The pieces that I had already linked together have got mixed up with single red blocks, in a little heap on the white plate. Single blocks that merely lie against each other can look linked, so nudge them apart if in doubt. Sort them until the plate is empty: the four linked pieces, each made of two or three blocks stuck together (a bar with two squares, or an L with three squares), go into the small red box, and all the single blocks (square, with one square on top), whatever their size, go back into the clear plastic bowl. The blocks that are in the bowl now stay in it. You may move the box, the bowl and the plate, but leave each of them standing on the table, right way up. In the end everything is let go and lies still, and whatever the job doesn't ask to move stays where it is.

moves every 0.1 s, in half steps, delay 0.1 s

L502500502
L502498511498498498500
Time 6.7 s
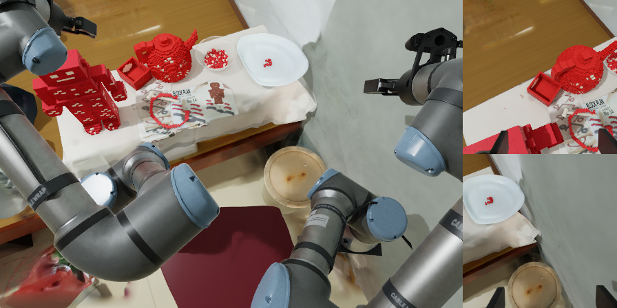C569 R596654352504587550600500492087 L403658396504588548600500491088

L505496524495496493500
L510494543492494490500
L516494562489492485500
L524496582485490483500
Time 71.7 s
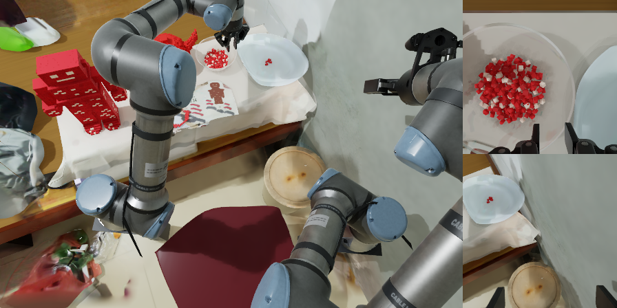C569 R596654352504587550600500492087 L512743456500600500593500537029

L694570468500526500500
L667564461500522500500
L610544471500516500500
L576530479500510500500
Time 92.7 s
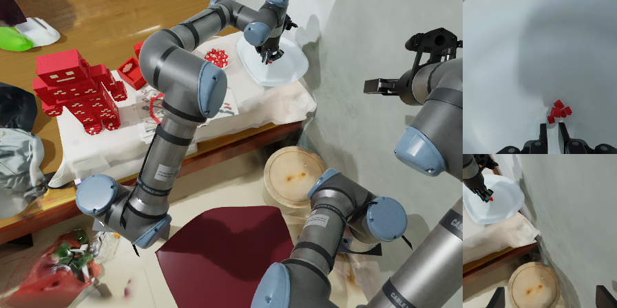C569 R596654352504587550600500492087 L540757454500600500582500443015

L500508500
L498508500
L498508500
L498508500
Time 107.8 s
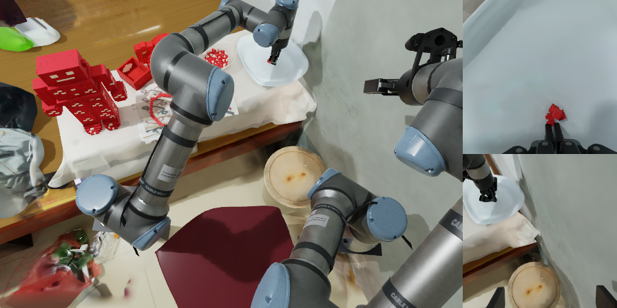C569 R596654352504587550600500492087 L549759454500600500535500594005

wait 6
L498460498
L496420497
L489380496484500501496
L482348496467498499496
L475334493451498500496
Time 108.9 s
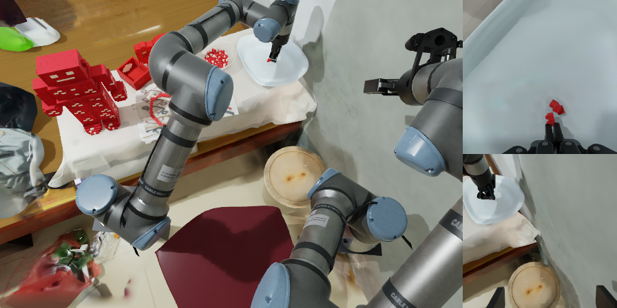C569 R596654352504587550600500492087 L548750454500600496535504593005

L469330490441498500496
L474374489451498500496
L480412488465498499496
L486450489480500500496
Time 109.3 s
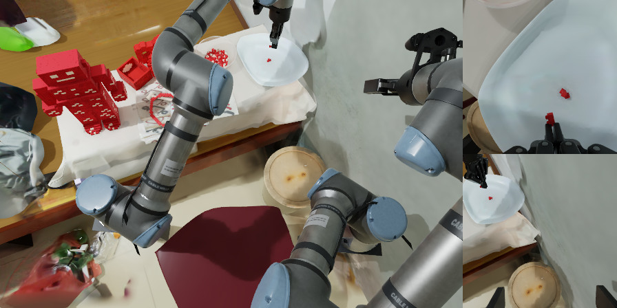C569 R596654352504587550600500492087 L546732454500597475535524591005

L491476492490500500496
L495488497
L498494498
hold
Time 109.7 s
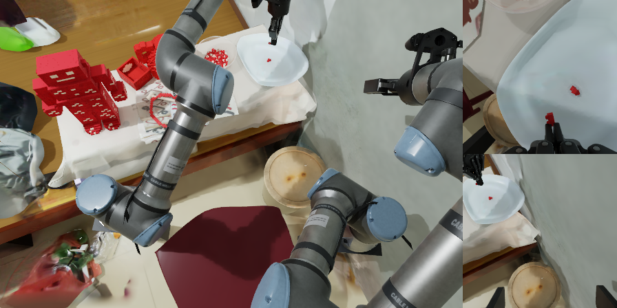C569 R596654352504587550600500492087 L545729453500596471535528590005

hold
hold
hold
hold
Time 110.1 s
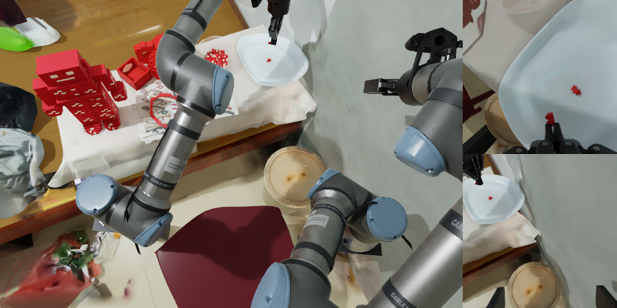C569 R596654352504587550600500492087 L545729453500596470535528590005

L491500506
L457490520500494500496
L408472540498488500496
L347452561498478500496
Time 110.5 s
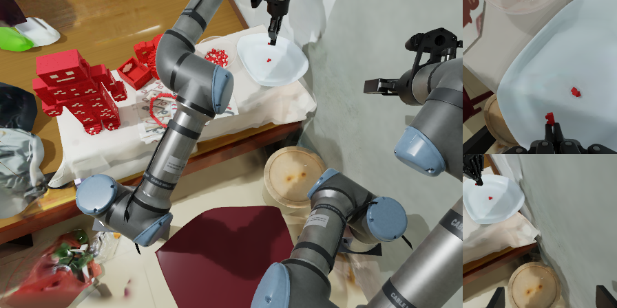C569 R596654352504587550600500492087 L542729454500595470533528590005

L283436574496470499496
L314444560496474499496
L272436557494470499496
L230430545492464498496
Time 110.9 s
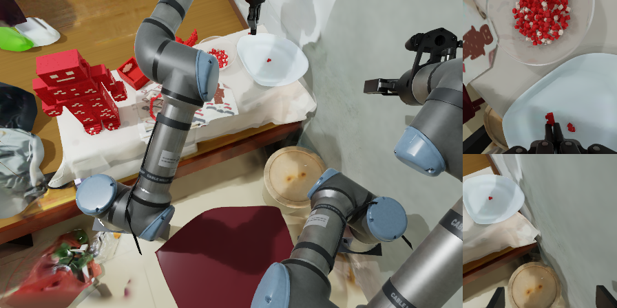C569 R596654352504587550600500492087 L520723462503595469523530593005

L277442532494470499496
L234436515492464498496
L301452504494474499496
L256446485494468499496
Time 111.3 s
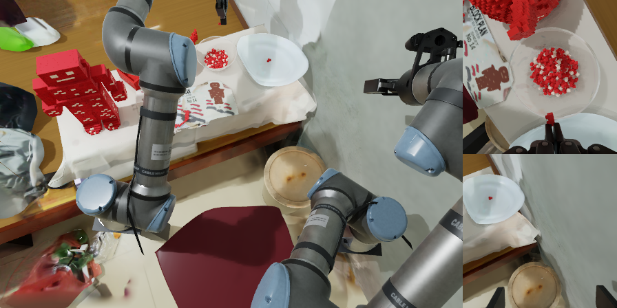C569 R596654352504587550600500492087 L490716466508594466511533594005

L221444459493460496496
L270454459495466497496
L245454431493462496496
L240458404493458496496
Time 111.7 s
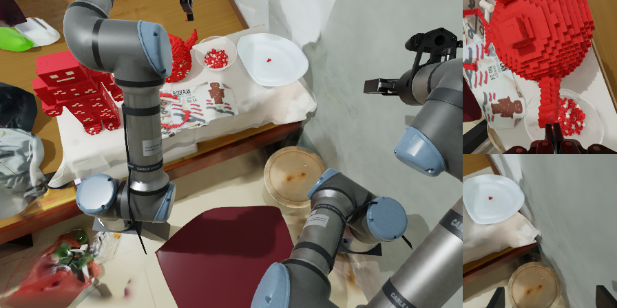C569 R596654352504587550600500492087 L460711462514593465498535593005

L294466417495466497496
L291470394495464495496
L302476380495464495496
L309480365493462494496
